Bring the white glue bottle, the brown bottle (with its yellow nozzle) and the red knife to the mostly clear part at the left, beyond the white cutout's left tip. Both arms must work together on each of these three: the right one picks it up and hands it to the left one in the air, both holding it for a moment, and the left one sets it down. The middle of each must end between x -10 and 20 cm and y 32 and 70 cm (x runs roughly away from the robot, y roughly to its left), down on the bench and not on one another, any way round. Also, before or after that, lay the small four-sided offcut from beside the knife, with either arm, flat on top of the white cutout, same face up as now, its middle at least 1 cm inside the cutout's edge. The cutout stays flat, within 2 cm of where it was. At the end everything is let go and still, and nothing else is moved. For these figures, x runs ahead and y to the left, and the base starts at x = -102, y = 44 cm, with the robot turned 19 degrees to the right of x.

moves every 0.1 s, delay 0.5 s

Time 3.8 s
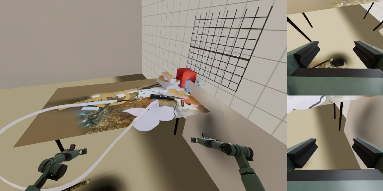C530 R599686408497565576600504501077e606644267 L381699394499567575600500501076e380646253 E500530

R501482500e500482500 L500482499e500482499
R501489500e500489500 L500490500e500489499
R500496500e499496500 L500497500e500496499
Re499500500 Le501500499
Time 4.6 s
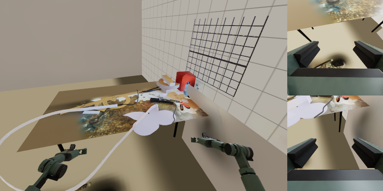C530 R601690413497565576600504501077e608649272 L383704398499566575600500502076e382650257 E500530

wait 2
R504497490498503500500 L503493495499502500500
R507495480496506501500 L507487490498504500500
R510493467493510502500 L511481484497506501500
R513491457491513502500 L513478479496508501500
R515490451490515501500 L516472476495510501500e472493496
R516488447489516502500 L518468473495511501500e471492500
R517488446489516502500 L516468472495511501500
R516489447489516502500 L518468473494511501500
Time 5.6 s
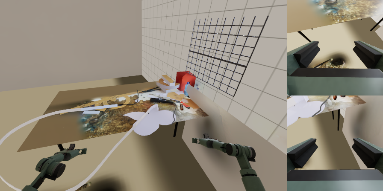C530 R603689409500567574600504497077e607649270 L384701397501567574600500499076e381650256 E500530

R515490452490515502500e500499502 L516471477495510501500
R514491455490514501500e508500504 L513476480496508501500
R510493467493509501500 L510483485497506501500
R507495478495507501500 L507487490498504501500
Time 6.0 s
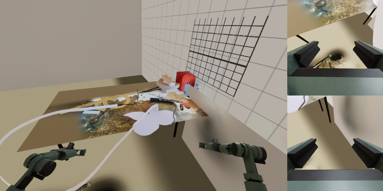C530 R611684385515579560595505471077e597650265 L392687385511573567598501483076e369648255 E500530

R503497489497504500500 L503493495
R501498497e506500500 L501498499
Re507500499
hold
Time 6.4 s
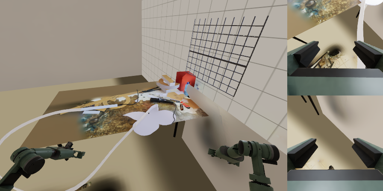C530 R617680365524587543587501450077e595650265 L399677374519578559595500470076e362645258 E500530

hold
hold
B504498502
B509495504
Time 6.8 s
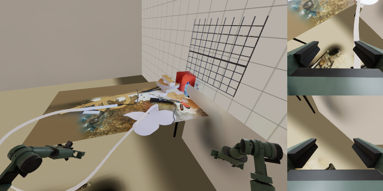C530 R619679361526589538584499446077e596650266 L400674373520579558594501467076e361645259 E500530

B513493506
B516491507
B517490507
B517490507
B517490508
B517490507
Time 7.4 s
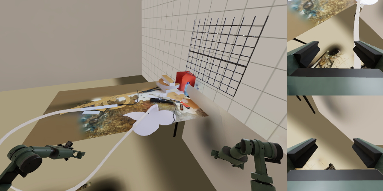C530 R620679362525589539584499446077e598650268 L401675372519579558595501468076e363645259 E500530

B517490508
B517489508
B517489508
B517489508
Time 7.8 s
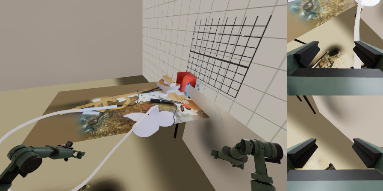C530 R625676360525589539584499446077e604647265 L407672370519579558595501467076e369642257 E500530

B517490507
B517490507
B517490507
B517490508
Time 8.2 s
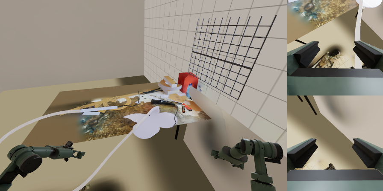C530 R621675362526589538584499446077e598646268 L403670374520579558594501467076e363640261 E500530

B517490508
B517490508
B517490508
B517489508
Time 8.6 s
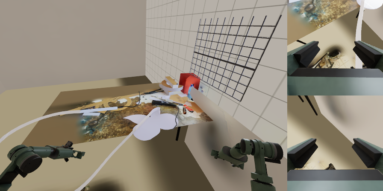C529 R621675364526589539584499446077e598646270 L402671375520579558594501467076e363641262 E500530

B517489508
B517489507
B517490507
B517490508
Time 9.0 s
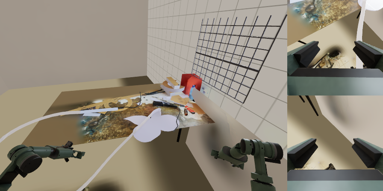C530 R621677361526589539584499446077e599648266 L403672373520579558594501467076e364642259 E500530

B517490508
B517490508
B517490508
B517490507
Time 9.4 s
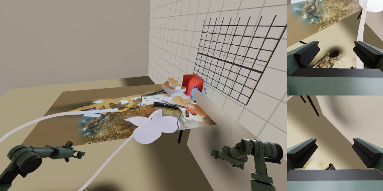C530 R617678361526589538584499445077e594648267 L398673374520579558594501467076e359643261 E500530

B517489507
B517489507
B517489508
B517490508
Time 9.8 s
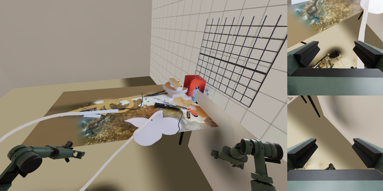C530 R621677360525589539584499447077e599648266 L402672370519579558595501468076e364642257 E500530

B517490508
B517490508
B517490508
B517490508
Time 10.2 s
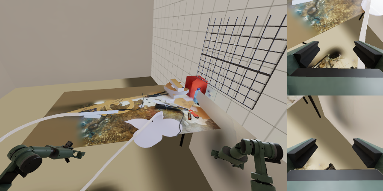C530 R617674362526589539584499446077e595645267 L399670373520579558594501467076e360640260 E500530

B517489507
B517489507
B517489507
B517490508
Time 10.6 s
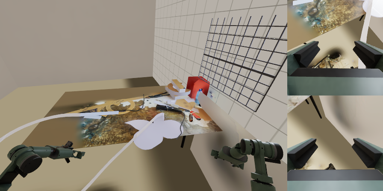C530 R620676363526589539584499446077e597647268 L401671375520579558594501467076e362642261 E500530

B517490508
B517490508
B517490508
B517490507
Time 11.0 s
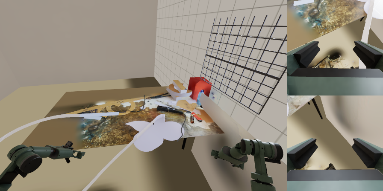C530 R619675361525589539584499446077e597646267 L400671372519579558595501467076e362641258 E500530

B517490508
B517489508
B517489508
B517489508
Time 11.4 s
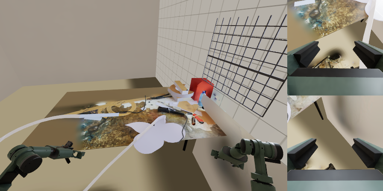C529 R620675361526589539584499446077e598646267 L401671372520579558594501467076e363641258 E500530

B517490507
B517490507
B517490508
B516490508
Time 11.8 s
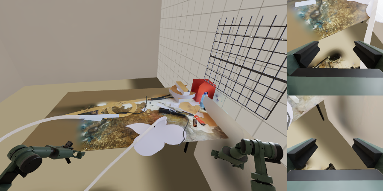C530 R619677362526589539584499446077e597647268 L400672373520579558594501467076e362642260 E500530

B516489508
B516489508
B517489508
B517490507
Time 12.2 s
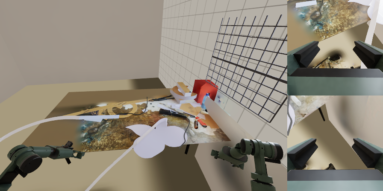C530 R622677363526589539584499446077e600648268 L403672373520579558595501467076e365642260 E500530

B517490507
B517490508
B517490508
B517490508
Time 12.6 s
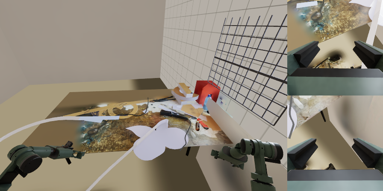C530 R620676362526589539584499446077e598647267 L401672373520579558594501467076e363642259 E500530

B517489508
B517489507
B517489507
B517490507
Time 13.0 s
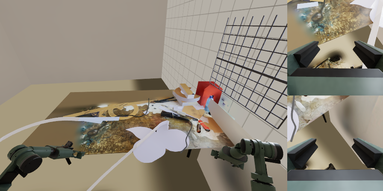C531 R619676356526589538584499445077e596647262 L400672369520579558594501466076e361642256 E500530

B517490508
B517490508
B517490508
B517489508
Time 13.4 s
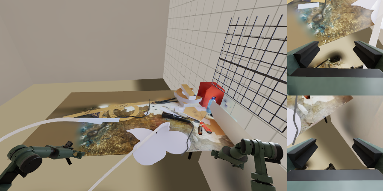C531 R623678362526589538584499445077e600649267 L404673374520579558594501467076e365643261 E500530

B517489507
B517489508
B517490508
B517490508
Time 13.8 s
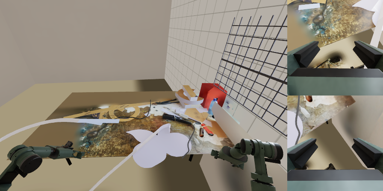C530 R616673363526589538584499446077e593643268 L397668375520579558594501467076e358638262 E500530

B516490508
B516490507
B516489507
B517489508
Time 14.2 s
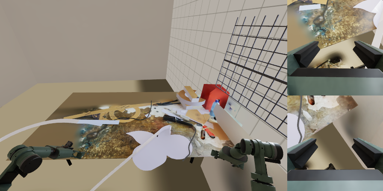C530 R622677361526589539584499446077e600648266 L403673372520579558594501467076e365643258 E500530

B517489508
B517490508
B517490508
B517490507
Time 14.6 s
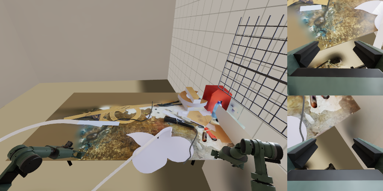C529 R618673360526589539584499446077e595644266 L399668372520579558594501467076e360638259 E500530

B517490507
B517489508
B517489508
B517489508
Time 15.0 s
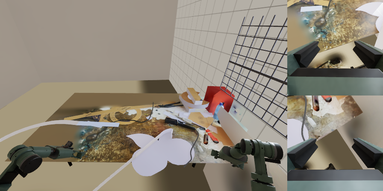C530 R619676363526589539584499446077e596647268 L400672374520579558594501467076e361642261 E500530

B517490508
B516490507
B516490507
B516490508
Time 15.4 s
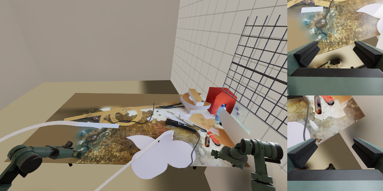C530 R616678361526589539584499446077e594649266 L398674372520579558594501467076e359644258 E500530

B517489508
B517489508
B517489508
B517489508
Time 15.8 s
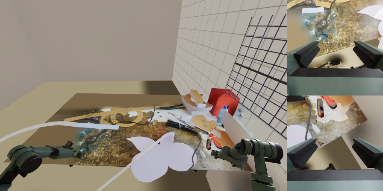C530 R621677363525589539585499447077e599648268 L402672373519579558595501468076e364642259 E500530

B517490507
B517490507
B517490507
B517490508
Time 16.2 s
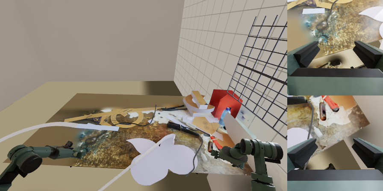C530 R619678362526589539584499446077e597649268 L401674374520579558594501467076e362644261 E500530

B516489508
B516489508
B516489508
B517490507
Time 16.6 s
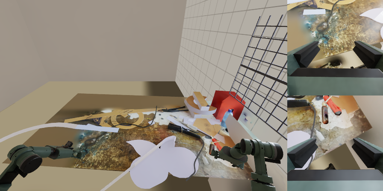C530 R618676367526589539584499446077e596647273 L399672379520579558594501467076e361642265 E500530

B517490507
B517490508
B517490508
B517489508
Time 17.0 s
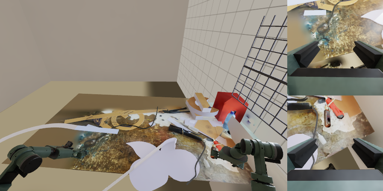C530 R624678363526589539584499446077e602649268 L405674374520579558594501467076e367644261 E500530

B517489508
B517489507
B517489508
B516490508
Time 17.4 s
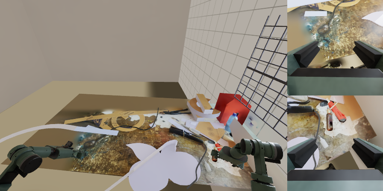C530 R616676361526589539584499446077e594647267 L397672373520579558594501467076e359642259 E500530

B516490508
B516490508
B517490507
B517489507
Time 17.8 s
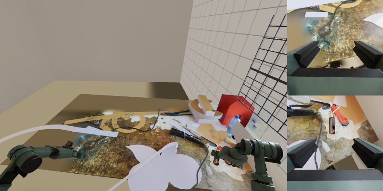C530 R622677361525589539584499446077e600648266 L403673371519579558595501467076e365643258 E500530

B517489507
B517489507
B517490508
B517490508
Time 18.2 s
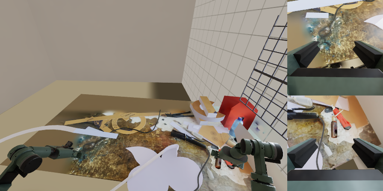C530 R618679360526589538584499445077e595650266 L399675373520579558594501466076e360645260 E500530

B512492506
B508494504
hold
hold
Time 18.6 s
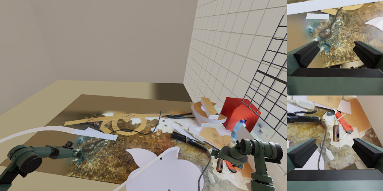C530 R623676363526589539584499446077e600647268 L404672375520579558594501467076e365642261 E500530

hold
hold
hold
E472594
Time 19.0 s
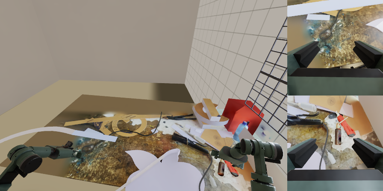C530 R618678360526589539584499446077e596649266 L400674372520579558594501467076e361644258 E500530

E472594
E489548
E499510
hold
hold
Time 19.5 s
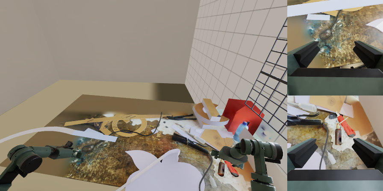C530 R618678360526589539584499446077e596649266 L400674372520579558594501467076e361644258 E499532

R502509499502500499478
R504519498504500499478
R506528496505499498484
R507533495506500496500e520501456
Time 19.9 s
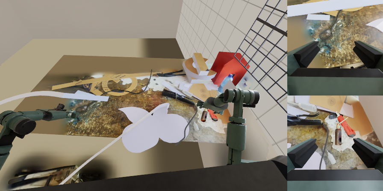C549 R609675367522589541588499453077e595646270 L390670359515579560597501475076e362640243 E494549

R506528494505500497505e521500466
R505520496504499498500
R503511496
hold
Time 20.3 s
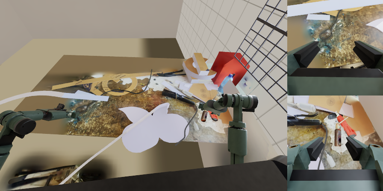C549 R611680367524586545588500453051e597646263 L390670359515579560597501475076e362640243 E494549

hold
hold
hold
R503508507
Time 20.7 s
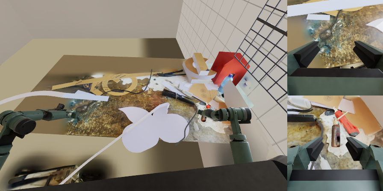C549 R613690365526582551588500453053e602646251 L390670359515579560597501475076e362640243 E494549

R506516513
R506521512500501499500
R506523510
R503520505e509500503
R501515501e509499501
R501508500499500500460
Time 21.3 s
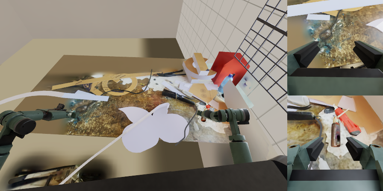C549 R613693365526582550589500454053e602646250 L390670359515579560597501475076e362640243 E494549

R500502500499500500460
R500499500500500500460
R500499500500500500469
R501500500500500500469
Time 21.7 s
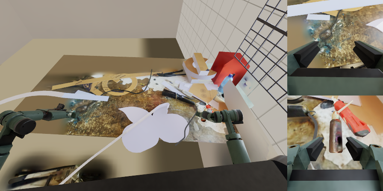C549 R615703370527582550588500452053e604647252 L390670359515579560597501475076e362640243 E494549

R500500500500500500469
hold
hold
hold
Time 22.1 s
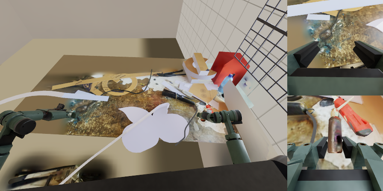C549 R615704370527582550588499452032e605647252 L390670359515579560597501475076e362640243 E494549

hold
R500487500 L507499500500503500483
R500474500 L514498500500506500483
R499461500 L516498500500507500488
R498453500500498500490 L516498500500507500500
R481458499500490500490 L522497501500509500500
R465465498500483500490 L527496501500511500500
R455480497500479500490 L530496500500513500500
R450493497500476500490 L532496500499514501500
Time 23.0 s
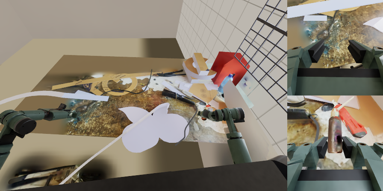C549 R615697369527583549588499452032e605647254 L394670359518579558595501470056e361640244 E494549

R448497496500475501490 L532496501499514501500
R448497495500475501490 L533495501500514500500
R448497496500475500490 L532496500500513500500
R448497496500475500490 L532496500500513500500
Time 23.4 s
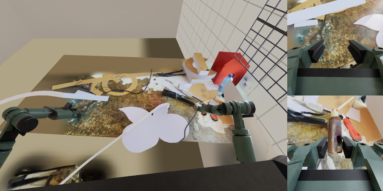C549 R605680369518582554595499470032e607647257 L404669359527579555590501456057e360639249 E494549

R448496496500475501490 L533495501500514500500
R448496496500475501490 L533495501500514500500
R449497496500475500490 L533496500500514501500
R448497496500475500490 L532496500499514501500
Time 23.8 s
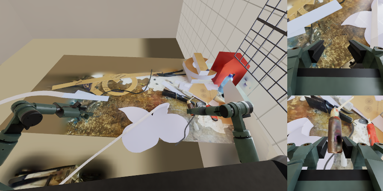C549 R582679367496583556600499507033e613646258 L418668359537580547578501438057e359638257 E494549

R448496496500475501490 L532495501499514500500
R449496496500475501490 L533494501500514500500
R449496496500475500490 L533495500500513500500
R448497495500475500490 L533495500500513500500
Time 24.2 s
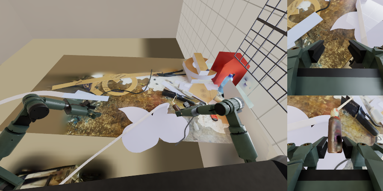C549 R560678365475583550589500545033e616646265 L433667359546580538563501423057e361636267 E494549

R448496496500475500490 L532495500500514500500
R449496496499475500490 L532495501500514500500
R449496495499475500490 L530495501500512500500
R449496495500476500490 L528495500500511501500
